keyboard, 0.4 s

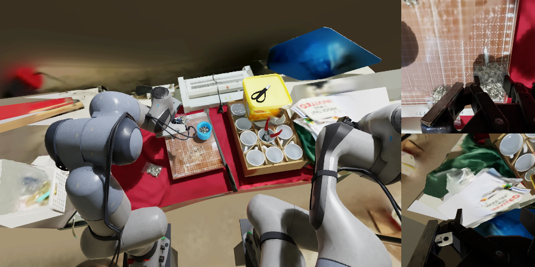R 503 677 396, 30 86 41, -82 1 57, 88. L -173 1036 630, -2 100 9, -97 0 -23, 41. Camera 1096, -1 86 51, 100 1 0

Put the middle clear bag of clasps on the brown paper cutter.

L> z15
